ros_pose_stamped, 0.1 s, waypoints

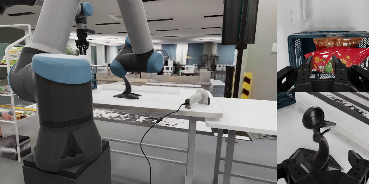R 605 -161 143, 72 39 -58, 58 -79 20, 85. L 751 252 284, 0 1 -100, -100 -1 0, 35. Camera -298 -522 225, 93 31 -19, 31 -95 0
right_pose: {position: {x: 0.6049, y: -0.1610, z: 0.1432}, orientation: {x: -0.829, y: -0.320, z: -0.456, w: 0.057}}
right_gripper: {position: 0.0847}
left_pose: {position: {x: 0.7506, y: 0.2523, z: 0.2840}, orientation: {x: -0.711, y: 0.703, z: 0.001, w: 0.003}}
left_gripper: {position: 0.0354}

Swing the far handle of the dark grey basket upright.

right_pose: {position: {x: 0.6051, y: -0.1606, z: 0.1428}, orientation: {x: -0.829, y: -0.323, z: -0.453, w: 0.052}}
right_gripper: {position: 0.0848}
left_pose: {position: {x: 0.7730, y: 0.2642, z: 0.2673}, orientation: {x: -0.712, y: 0.703, z: 0.001, w: 0.001}}
left_gripper: {position: 0.0356}
